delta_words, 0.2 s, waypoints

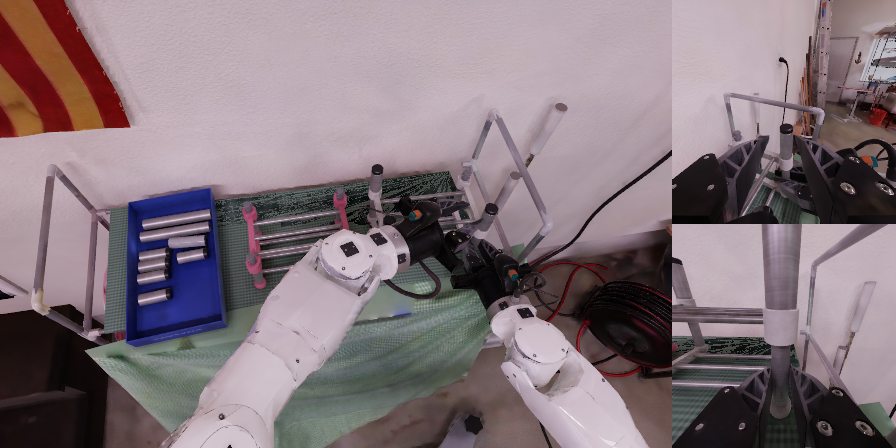R 270 777 399, -17 26 95, 98 0 17, 16. L 225 639 378, 86 20 47, 49 -6 -87, 41. Camera 813, 0 87 50, 100 0 0

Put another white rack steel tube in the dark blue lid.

R up 3 away 1 tipaway 0 close 16 L right 1 up 1 away 1 tipaway 0 close 1
